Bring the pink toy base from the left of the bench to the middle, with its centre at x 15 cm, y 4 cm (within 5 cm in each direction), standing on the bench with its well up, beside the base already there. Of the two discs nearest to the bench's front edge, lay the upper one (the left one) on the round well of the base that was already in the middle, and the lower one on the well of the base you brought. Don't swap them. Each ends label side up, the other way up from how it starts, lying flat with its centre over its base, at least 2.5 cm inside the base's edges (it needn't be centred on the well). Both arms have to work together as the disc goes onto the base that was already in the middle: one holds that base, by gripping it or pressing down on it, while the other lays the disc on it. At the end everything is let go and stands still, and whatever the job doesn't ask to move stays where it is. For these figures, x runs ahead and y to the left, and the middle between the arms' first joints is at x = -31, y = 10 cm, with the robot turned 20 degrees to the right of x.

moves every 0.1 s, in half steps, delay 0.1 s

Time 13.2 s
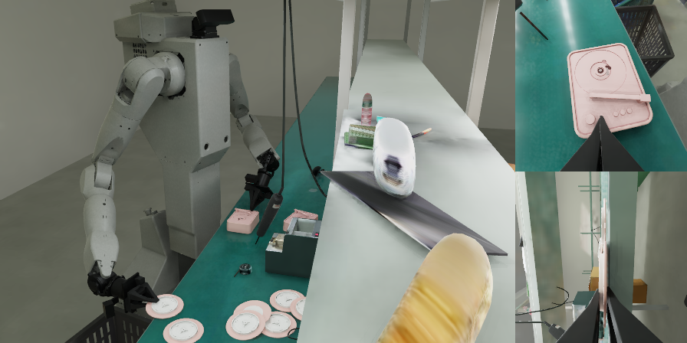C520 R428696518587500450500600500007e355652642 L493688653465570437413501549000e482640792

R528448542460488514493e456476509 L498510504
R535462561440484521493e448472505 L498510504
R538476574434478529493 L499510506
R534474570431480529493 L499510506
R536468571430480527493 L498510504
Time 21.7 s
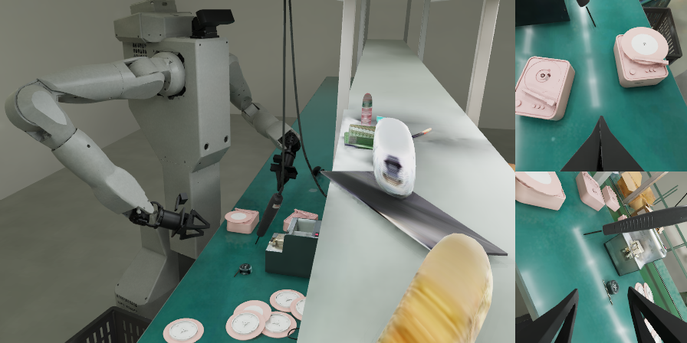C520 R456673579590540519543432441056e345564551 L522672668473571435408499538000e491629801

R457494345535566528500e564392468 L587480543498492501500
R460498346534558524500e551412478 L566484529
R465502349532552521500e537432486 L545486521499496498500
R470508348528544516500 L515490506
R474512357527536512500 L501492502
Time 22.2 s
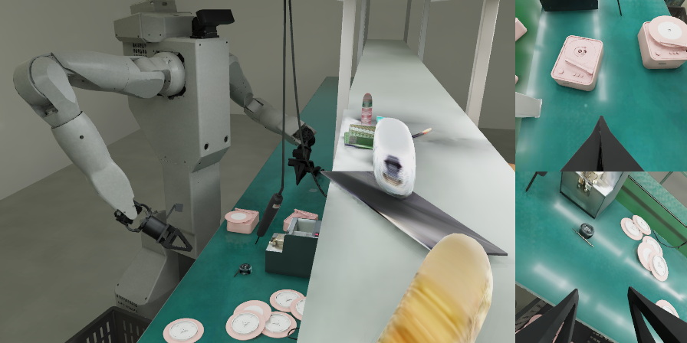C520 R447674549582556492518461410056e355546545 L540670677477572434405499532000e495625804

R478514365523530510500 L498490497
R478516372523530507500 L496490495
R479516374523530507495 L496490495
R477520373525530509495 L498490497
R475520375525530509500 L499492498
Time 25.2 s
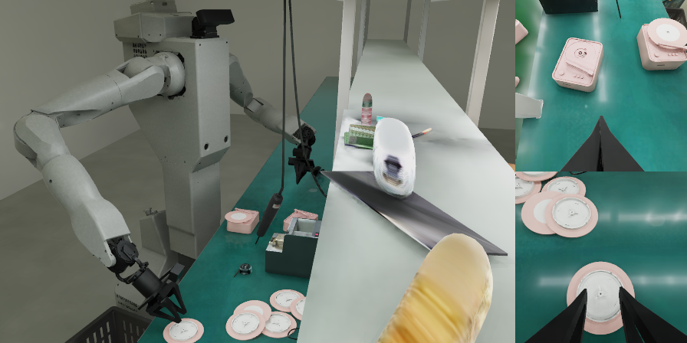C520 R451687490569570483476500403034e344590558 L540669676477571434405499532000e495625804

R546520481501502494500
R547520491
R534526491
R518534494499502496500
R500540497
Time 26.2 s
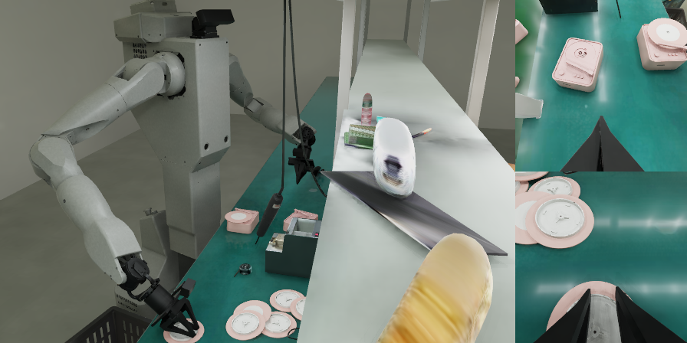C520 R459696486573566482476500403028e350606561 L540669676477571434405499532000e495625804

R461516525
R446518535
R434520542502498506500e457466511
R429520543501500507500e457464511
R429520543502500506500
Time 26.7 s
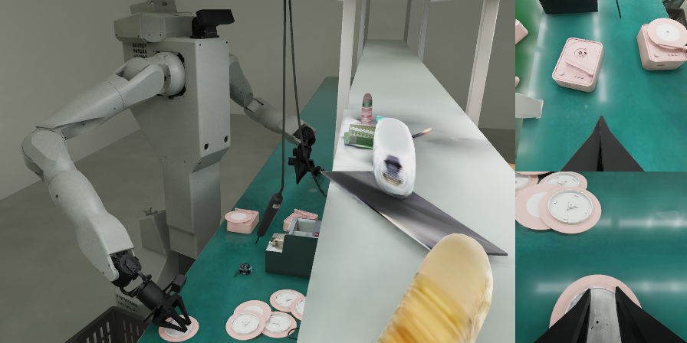C520 R452696491573565481475500403028e345601562 L540669676477571434405499532000e495625804

R429520546502500506500
R440522540503498508500
R451522531503498508500
R468520518502500506500
R481518512
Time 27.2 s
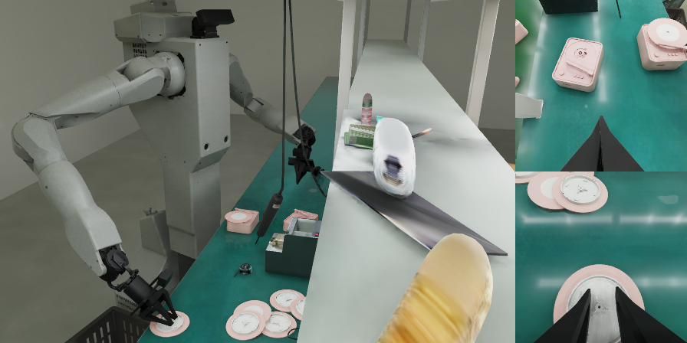C520 R443696497573565482476500403028e339592562 L540669676477571434405499532000e495625804

R485518510
R485518510
R485518510
R486516508
R486516508
R486516508
R476516511
R464518513
R457518513
R456518515502500506500
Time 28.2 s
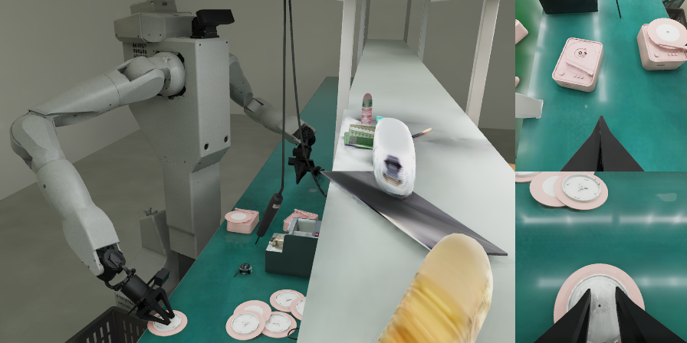C520 R441696498574565481475500403028e338590562 L540669676477571434405499532000e495625804

R466506514502500506500
R477492510502500506500
R479484509510508510500
R479478506516518510500
R473468508529532505500e612326399
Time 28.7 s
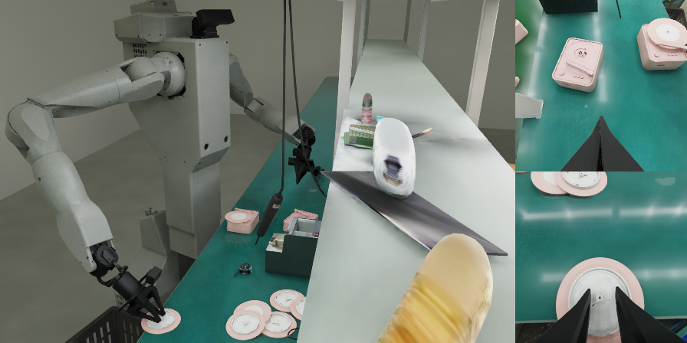C520 R434696500570568481472503404028e338580558 L540669676477571434405499532000e495625804

R470460514544546498500e612324407
R462462520556560481500e580362434
R459458512564574465500e552398459
R457454503566582451505e524434481
R458456498564586442505e500466497
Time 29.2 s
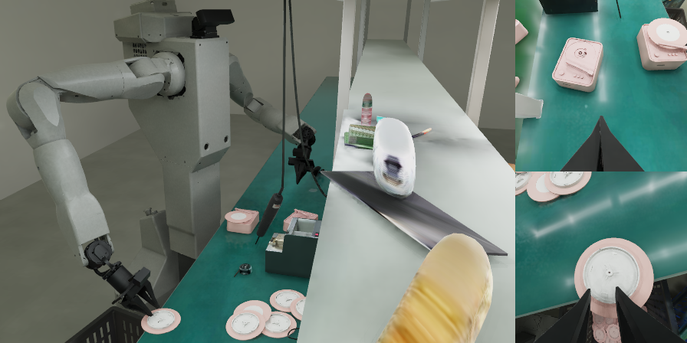C520 R428694506571569484452530417028e346564550 L540669676477571434405499532000e495625804

R453466502565586436505e472496517
R458478508558568441500
R472474499546560451500e443528540
R485470494539554456500e446526538
R488470494536550459500e448526538
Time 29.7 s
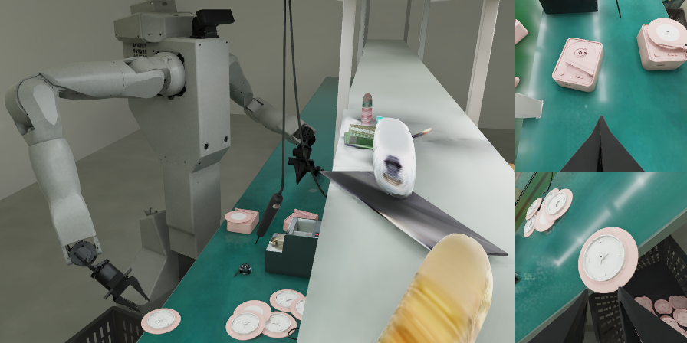C520 R422692507576561479440554440033e345561550 L540669676477571434405499532000e495625804

R489476499535548460500e452526536
R491480502534546463500e455528533
R495480504532542462500e456528532
R500482503530540464500e459528529
R502482503528538465500e464528528
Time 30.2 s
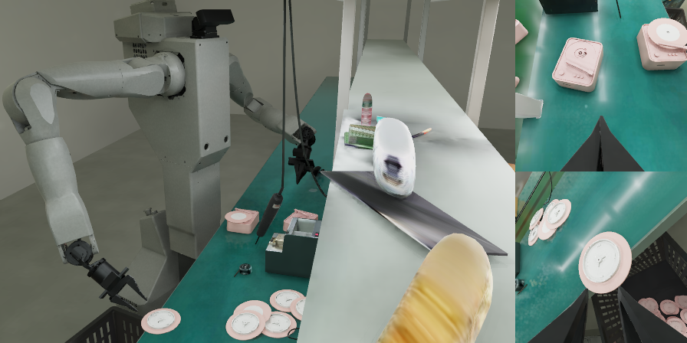C520 R420690506577559476439558446033e343561551 L540669676477571434405499532000e495625804

R505484503526534469500e467528526
R508486504525532470500e470528524
R511486504523530471500e473526521
R512486503522528473500e475526520
R515486503520526474500e478524517
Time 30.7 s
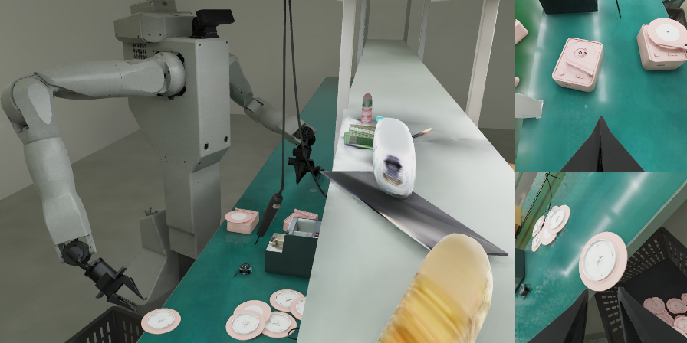C520 R418690506578557474438562451033e341561553 L540669676477571434405499532000e495625804

R517488502517522476500e481524515
R518488501515520478500e483522514
R518488501514518479500e486520511
R520488500511516481500e487518510
R522488498509514483500e489518509
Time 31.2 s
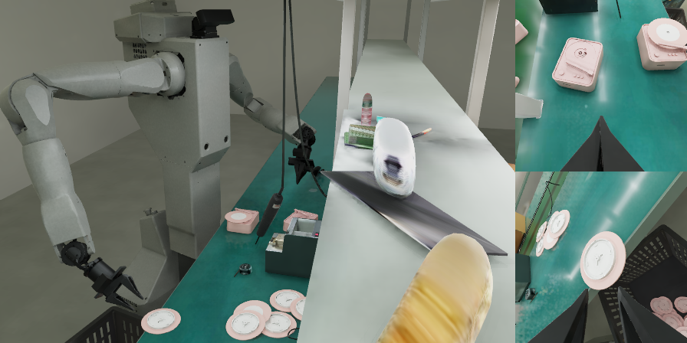C520 R418690507579555473438566457033e339562554 L540669676477571434405499532000e495625804

R520488497509512485500e492516506
R522488495507510487500e494514505
R521488494504508489500e495512504
R522488493503506490500
R522488493501504492500
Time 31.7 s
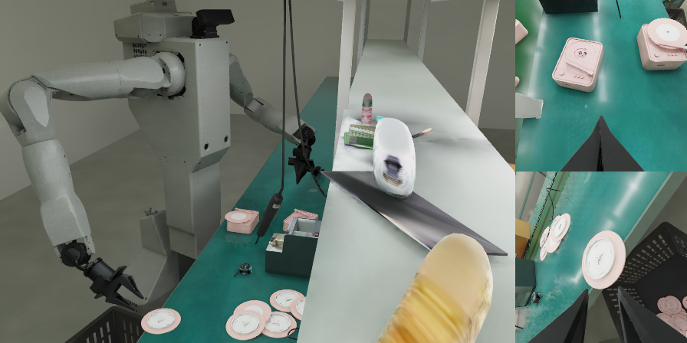C520 R418690508579553471439570462033e338563555 L540669676477571434405499532000e495625804

R521488491501502494500
R515488490
R513488490
R510490490
R503494495
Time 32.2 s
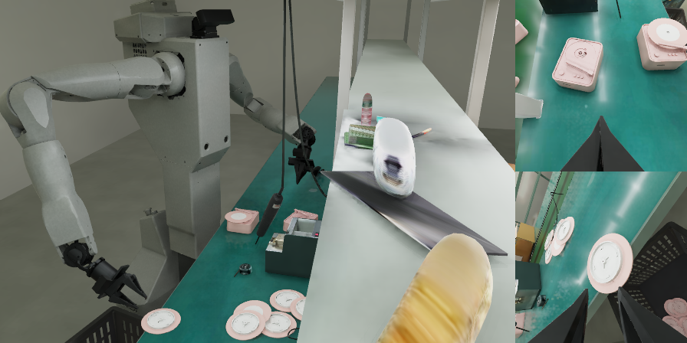C520 R420689507581551471441572464033e338564555 L540669676477571434405499532000e495625804

R500498497
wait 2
R494502502482496496506
R488506504467490493506
R479522519458492482500
R484524518476498486500
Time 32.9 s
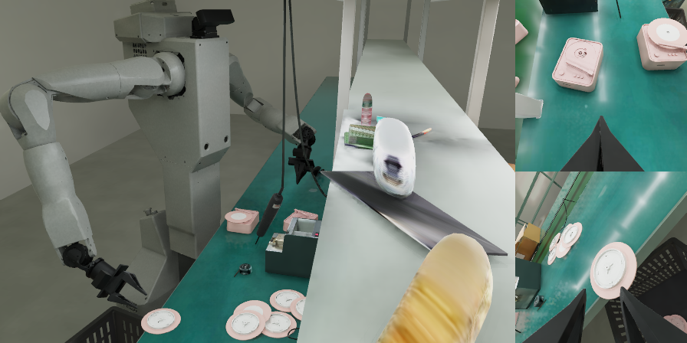C520 R420687507585540466447569450038e339566555 L540669676477571434405499532000e495625804

R494526518
R506506508
R505494496
R494502499
R490504503
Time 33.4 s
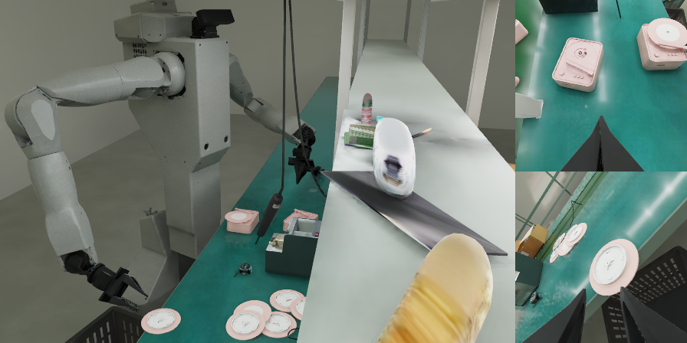C520 R420690509586535464450568446038e341570553 L540669676477571434405499532000e495625804

R493502501
R503496498
hold
hold
hold
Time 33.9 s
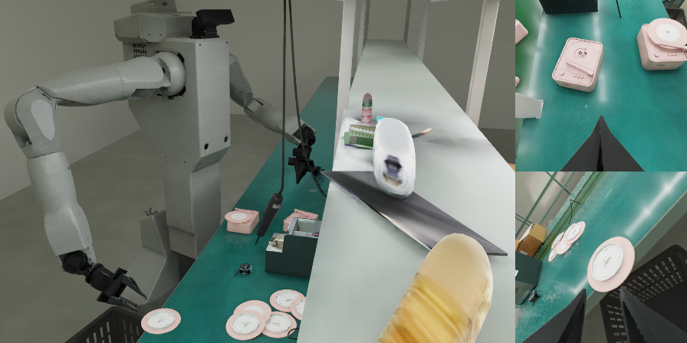C520 R419691509586536464449567446038e341570553 L540669676477571434405499532000e495625804

hold
hold
hold
hold
hold
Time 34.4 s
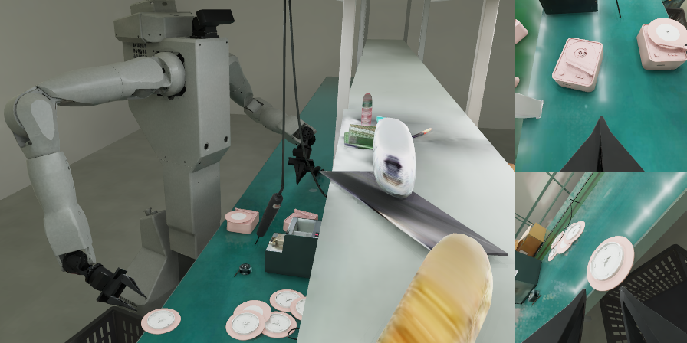C520 R418691509586536464449567446038e341570553 L540669676477571434405499532000e495625804

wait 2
Re500500500
Re500502500
R500500500497500500500e500502500
Re502504499
R501502502497498500500e502504499
Re502506499
R500500500496498498500e502506499
R498500501495498497500e503508500
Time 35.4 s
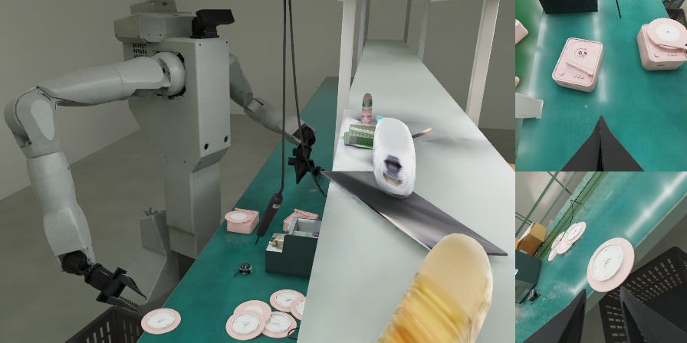C520 R418690509586535464450566444038e341570553 L540669676477571434405499532000e495625804

R501502502493498498500e503510500
R502504503493498498500e503512500
R501504504495498497500e501512502
R496508508496498498500e500512503
R491512512494498499500e500512503
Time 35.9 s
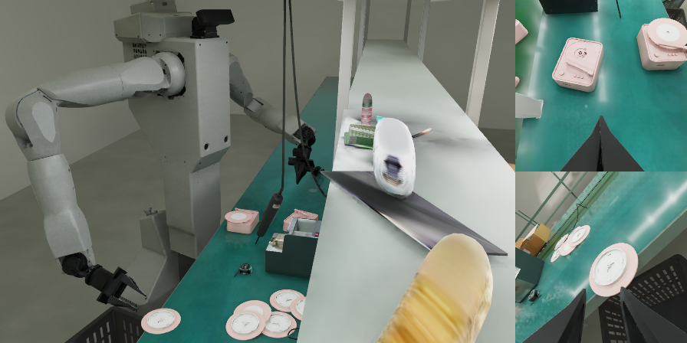C520 R419689508588530463453565440038e341572553 L540669676477571434405499532000e495625804

R488512514494498499500e498512504
R490512513494496499500e498512504
R490510513493496498500e498512504
R487512513493498498500e498514504
R487512513494498499500e497514505
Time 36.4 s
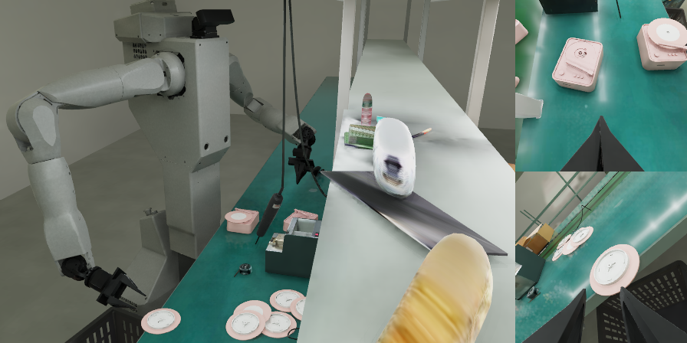C520 R419690509589526463456562435038e341574554 L540669676477571434405499532000e495625804

R490510513493498498500e497512505
R484508512492498499500e495512507
R483512514493498501500e495512507
R482512516494498499500e493512508
R481510515494498499500e493512508
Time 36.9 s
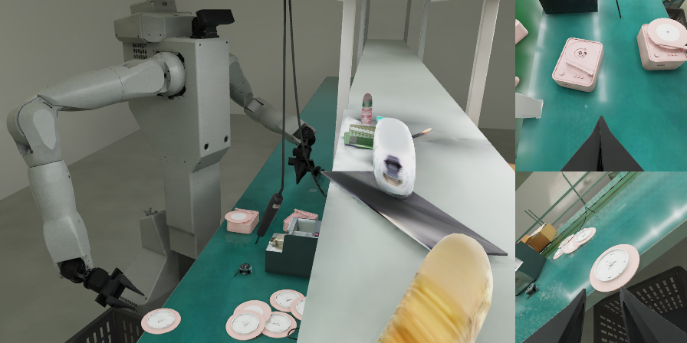C520 R417690510590521463458558431038e341576555 L540669676477571434405499532000e495625804

R478512515494498499500e493512508
R478512515493498501500e493510508
R481510512493500501500e493510508
R484506512494500499500e493510508
R481508512494498499500e493510508
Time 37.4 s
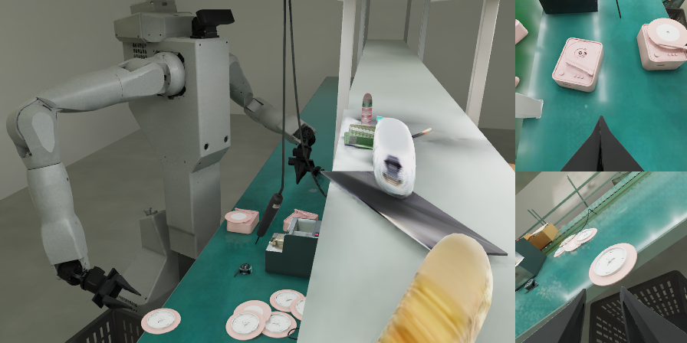C520 R415691512591518462459555427038e339578556 L540669676477571434405499532000e495625804

R479510512494498499500e493510508
R482508509494500499500e495508507
R486504508494500499500e495506507
R489502506e494504505
R488502507496498501500e494504505
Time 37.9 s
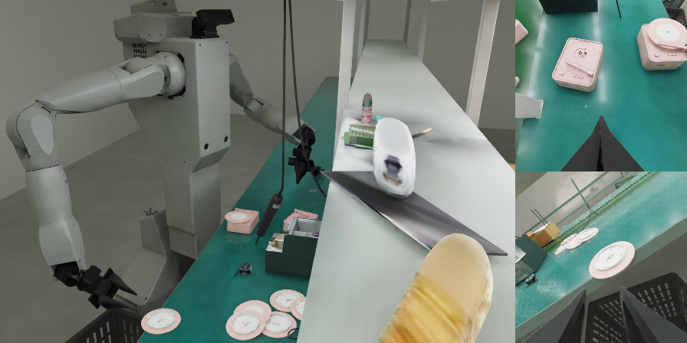C520 R411691513591515462460552424038e338580558 L540669676477571434405499532000e495625804

R486504508e494504505
R487506510497500500500e497506505
R489506509e498506504
R495504507e498506504
Re498504501
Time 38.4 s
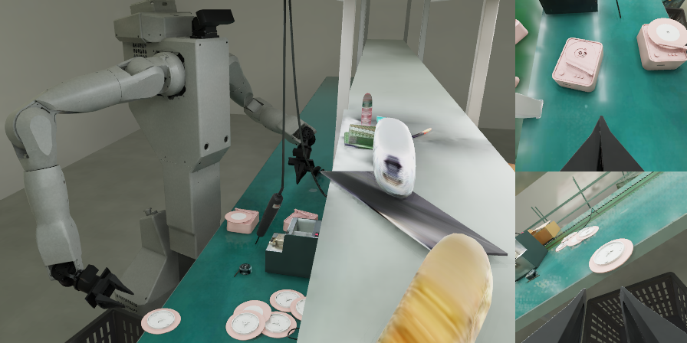C520 R409692515591515462460550423038e337580558 L540669676477571434405499532000e495625804

hold
R497502502
hold
hold
hold
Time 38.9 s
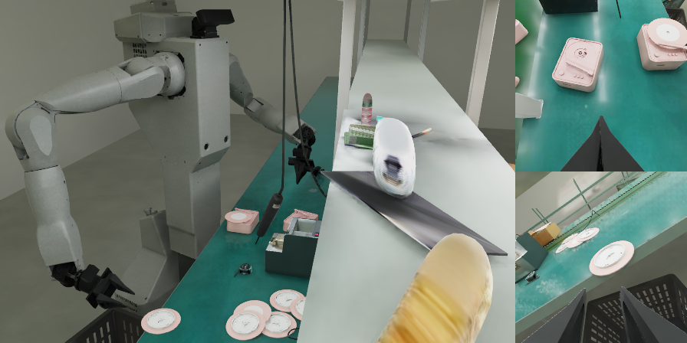C520 R410692515592514462461550423038e337580559 L540669676477571434405499532000e495625804

Re497504505
Re490508510
R495506504e486510514
R487512510e484512518
R489510511e479514522
R497502502e479514525
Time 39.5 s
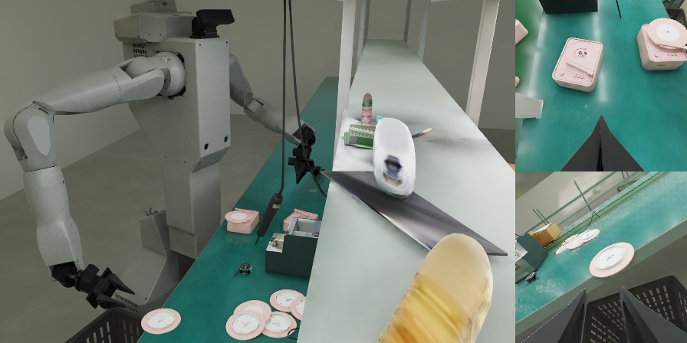C520 R409692515592513462461550423038e335582561 L540669676477571434405499532000e495625804

R501496494e475514527
R498498497e470518534
R493500501e463522544
R491502502e453528557
R487502500e451536567
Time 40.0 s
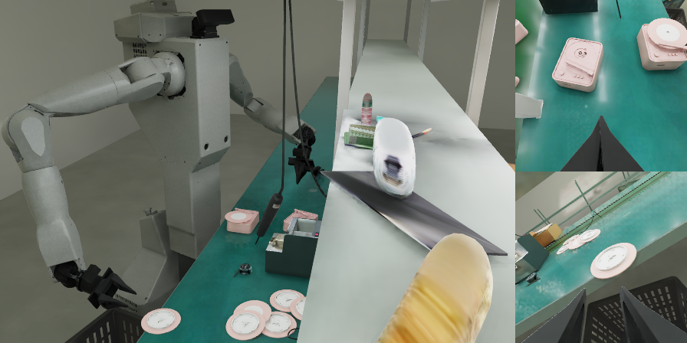C520 R411691515592513463462550422038e330585567 L540669676477571434405499532000e495625804

R488496494e452538571
R490494490e456538573
R492490486e460542575
R490492487e463546580
R490494490e468550582
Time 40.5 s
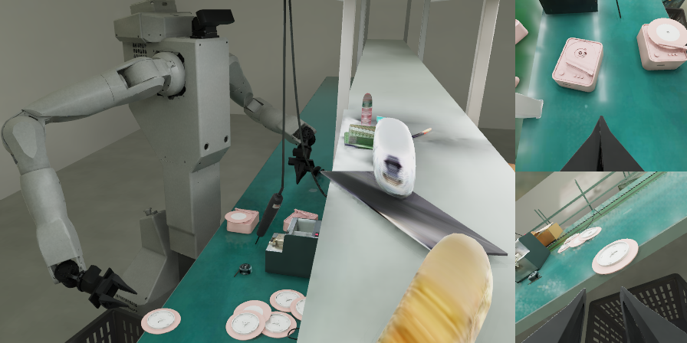C520 R411692516592513463462551423038e322594579 L540669676477571434405499532000e495625804

R488496491e472554583
R489498493e477558584
R492496493e484560584
R495498494e492562583
R495498494e498564581
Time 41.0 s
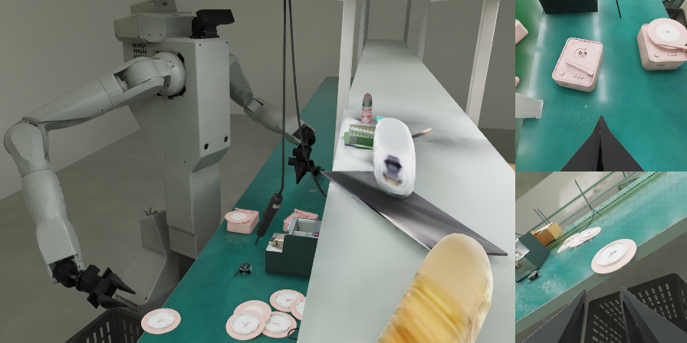C520 R410692516592513463462551423038e318604594 L540669676477571434405499532000e495625804

R495498494e505566580
R496498495e509566579
R496502498e515568577
R494504499e521568575
R494502499e525568574
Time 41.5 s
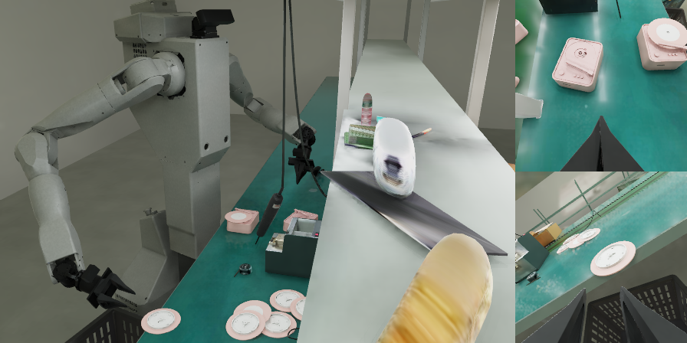C520 R410692515592513462461550423038e319616608 L540669676477571434405499532000e495625804

R496500498e531568572
R496502501e537568570
R496504501e543568568
R497504500e548568564
Re541554549
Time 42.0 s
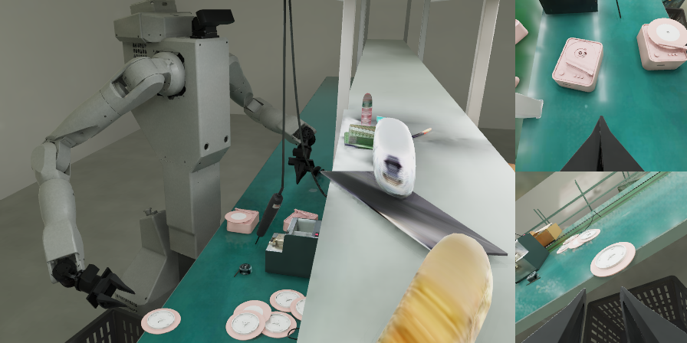C520 R410691515592513463461550422038e324627620 L540669676477571434405499532000e495625804

R496504501
R496504501
R495500497
R496498498
hold
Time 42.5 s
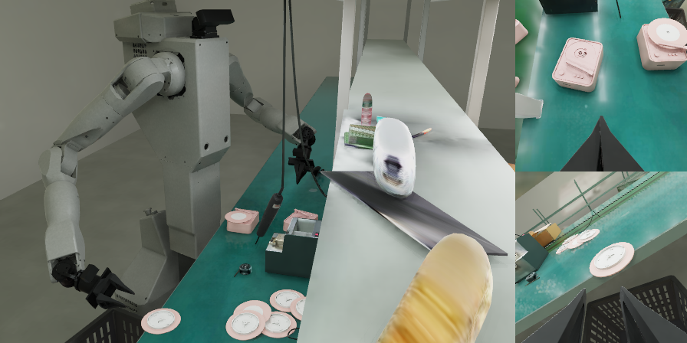C520 R410691514592513462461549422038e328632625 L540669676477571434405499532000e495625804

R501504504
hold
hold
hold
hold
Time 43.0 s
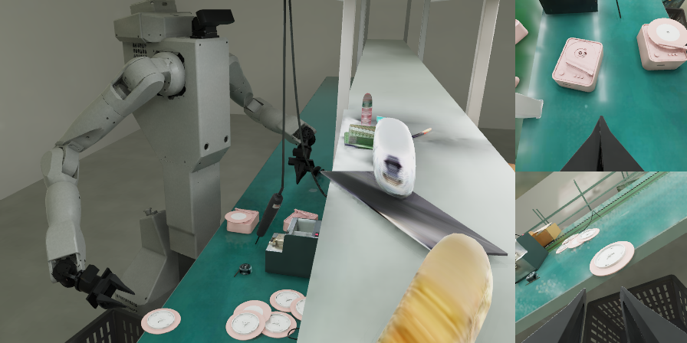C520 R410692515592513462461550423038e329634626 L540669676477571434405499532000e495625804

hold
R505502496514502492500
R509506493528506481500
R519510485543510471500
R523514484552512466500
R527516486556514464500
R527516486556514461500
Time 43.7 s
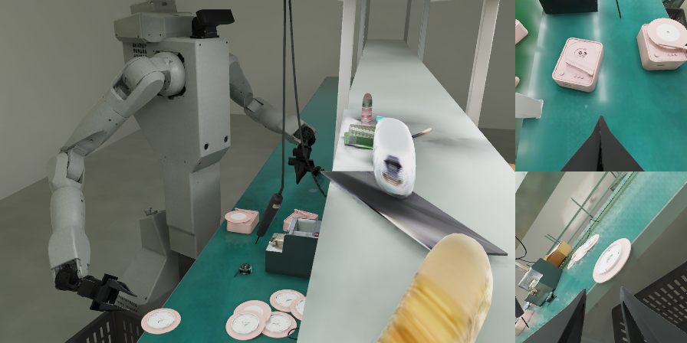C520 R413693512591507460470579446038e335638625 L540669676477571434405499532000e495625804

R527518486556514461500
R526518485556514464500
R527514486548512467500
R528510483541510471500
R531508481523506484490
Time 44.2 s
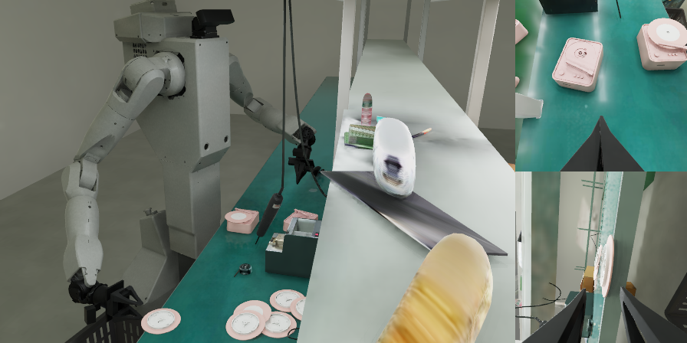C520 R418697509588501453493599489038e345646627 L540669676477571434405499532000e495625804

R535502480506502495490
R529500482500500500489
R523500484500500500495e499496476
R513500490500500500473e492492481
R502498493498500501476
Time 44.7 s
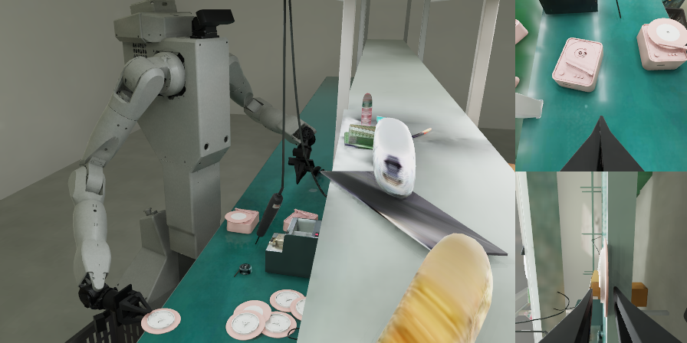C520 R426698505587499451501600500017e352649625 L540669676477571434405499532000e495625804

R494498492498502501490
R498502497500502500493
R499500498500500500493
R499500498500500500493
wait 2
R500488500
R503478500
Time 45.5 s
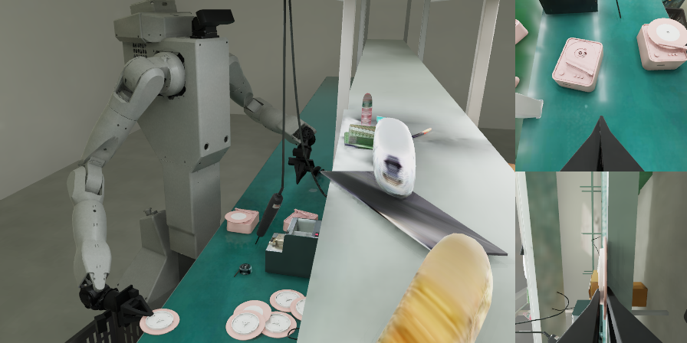C520 R426698505587499451500600500007e351649624 L540669676477571434405499532000e495625804

R509458511491498505493
R519442524482496506493
R529448553458488515493
R535462577439482523493e453472514
R541472590433478528493e447468511
